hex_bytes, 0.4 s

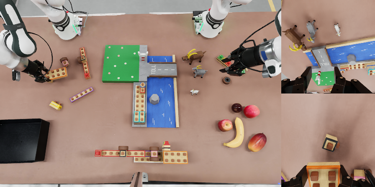R -602 958 459, 25 97 7, -28 0 96, 63. L 382 714 388, -43 88 20, -29 8 -95, 49. Camera 1047, -2 94 33, 100 2 0

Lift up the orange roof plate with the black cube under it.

93A7C678A8AB7E2ABABCF800800800800800800764
